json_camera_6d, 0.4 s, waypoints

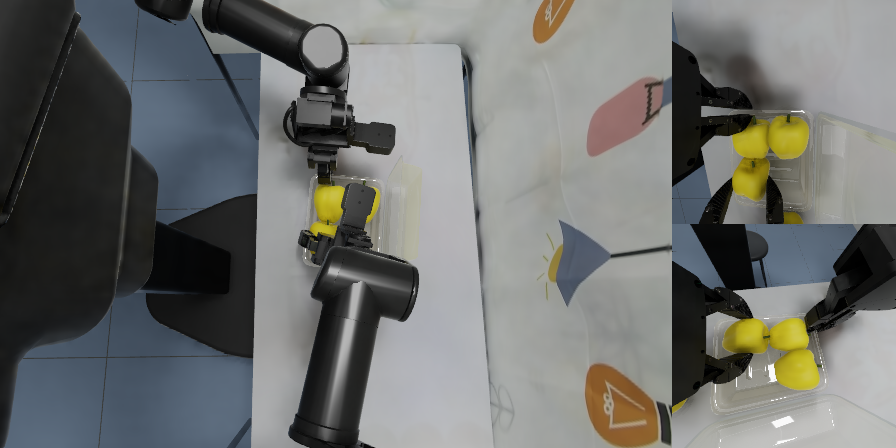R -26 35 844, -21 -12 97, 94 24 23, 62. L -22 -108 876, 0 30 95, -9 95 -30, 9. Camera 889, -1 -19 -98
{"right": {"position": [-0.026, 0.035, 0.844], "rotation": [0.262, -0.963, -0.063, 0.943, 0.242, 0.229], "gripper": 0.062}, "left": {"position": [-0.022, -0.108, 0.876], "rotation": [0.996, 0.086, -0.030, -0.091, 0.949, -0.301], "gripper": 0.009}}

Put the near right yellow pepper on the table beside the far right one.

{"right": {"position": [-0.029, 0.031, 0.808], "rotation": [0.262, -0.963, -0.061, 0.944, 0.242, 0.225], "gripper": 0.032}, "left": {"position": [-0.022, -0.108, 0.876], "rotation": [0.996, 0.085, -0.030, -0.090, 0.949, -0.302], "gripper": 0.000}}
